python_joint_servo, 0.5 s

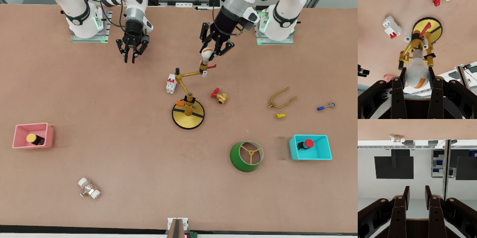R joints 45 7 34 -158 -98 93 -18, 328 -216 213, 99 -6 -12, 6 100 0, 29. L joints 17 -36 -65 -142 -62 147 -139, 367 102 312, 36 -40 -84, 73 68 -1, 45. Camera 889 6 1027, -34 -1 -94, -1 100 0
right.servo_j([0.782, 0.125, 0.585, -2.749, -1.703, 1.625, -0.316])
right.gripper.move(0.029)
left.servo_j([0.300, -0.622, -1.140, -2.471, -1.089, 2.574, -2.433])
left.gripper.move(0.045)

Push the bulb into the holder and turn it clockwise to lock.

left.servo_j([0.300, -0.613, -1.143, -2.471, -1.089, 2.580, -2.431])
left.gripper.move(0.005)
